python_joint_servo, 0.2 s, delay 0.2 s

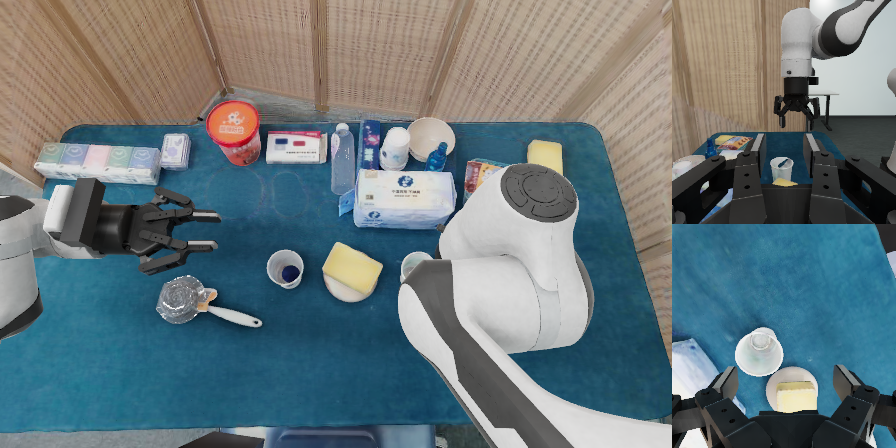R joints 25 -11 -11 -146 0 135 81, 426 -140 206, -1 3 -100, -92 38 3, 85. L joints 34 8 -1 -136 -68 75 102, 424 230 311, 11 -99 0, -99 -11 0, 34. Camera 249 16 858, 36 4 -93, 13 -99 1
right.servo_j([0.428, -0.184, -0.188, -2.541, 0.004, 2.355, 1.415])
right.gripper.move(0.085)
left.servo_j([0.601, 0.146, -0.018, -2.379, -1.180, 1.304, 1.787])
left.gripper.move(0.034)

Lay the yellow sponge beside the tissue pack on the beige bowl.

right.servo_j([0.375, -0.252, -0.221, -2.576, -0.072, 2.330, 1.353])
